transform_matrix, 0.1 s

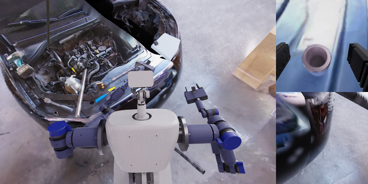R 444 -421 45, 94 2 -34, 13 -95 29, 82. L 669 -96 46, 62 -44 -65, -57 -82 0, 50. Camera -157 14 1156, 46 0 -89, -3 -100 -2
right matrix: 0.313 0.125 0.942 0.444 0.311 -0.950 0.023 -0.421 0.897 0.286 -0.336 0.045; gripper: 0.082
left matrix: 0.532 -0.572 0.625 0.669 -0.367 -0.820 -0.439 -0.096 0.763 0.004 -0.646 0.046; gripper: 0.050

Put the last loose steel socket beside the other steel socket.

right matrix: 0.313 0.126 0.942 0.444 0.311 -0.950 0.023 -0.421 0.897 0.286 -0.336 0.045
left matrix: 0.530 -0.573 0.626 0.653 -0.366 -0.820 -0.440 -0.084 0.765 0.004 -0.644 0.080; gripper: 0.070
